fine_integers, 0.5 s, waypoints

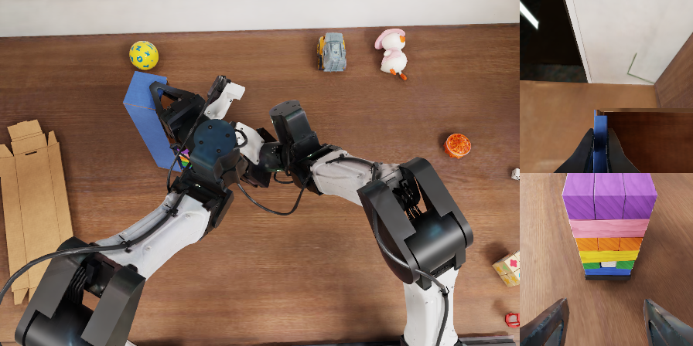R 396 79 54, 21 81 -54, 97 -25 1, 55. L 427 181 273, 77 63 1, 1 0 -100, 8. Camera 33 30 896, 37 -1 -93, -3 -100 0
39606,7899,5371,-18454,-14378,-10147,5530,42665,18051,27338,-14506,6841,-6971,833

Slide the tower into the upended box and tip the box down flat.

39979,8689,3077,-18523,-14332,-10119,1593,42656,18065,27347,-14511,6823,-6972,0
